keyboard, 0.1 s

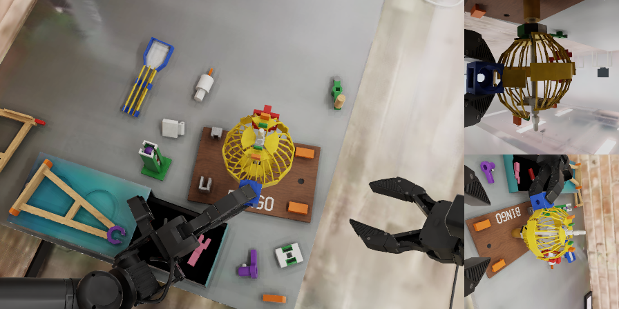R 229 832 199, -70 57 43, 53 1 85, 72. L 29 866 226, 85 -4 53, -2 -100 -5, 40. Camera 1013, 0 94 33, 100 0 0

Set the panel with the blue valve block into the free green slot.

L> f1 x40
